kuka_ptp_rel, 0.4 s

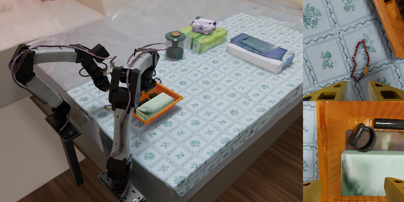R joints 32 111 101 -72 -15 -63, 316 13 143, -3 28 -96, 99 10 0, 63. L joints -5 65 48 -49 6 13, 251 191 120, 39 -14 -91, -33 -95 1, 20. Camera -325 -769 943, 52 57 -64, 74 -67 0

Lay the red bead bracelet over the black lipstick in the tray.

R: PTP_REL {A1 -3.41, A2 -6.03, A3 -7.87, A4 3.37, A5 1.27, A6 7.30}
R: GRIP(63.8)
L: PTP_REL {A1 -2.69, A2 -0.03, A3 -9.08, A4 10.28, A5 0.94, A6 1.12}
L: GRIP(19.4)
